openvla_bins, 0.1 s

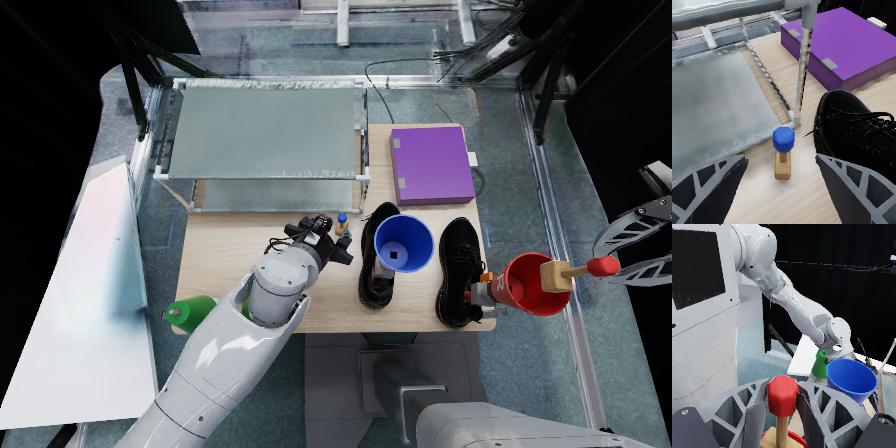R 293 44 334, -87 46 19, -39 -87 30, 22. L -5 6 694, 35 -39 85, 88 44 -16, 50. Camera 792, 0 -32 -95

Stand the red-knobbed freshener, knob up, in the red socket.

128 129 129 127 129 128 0 128 128 129 128 128 128 163
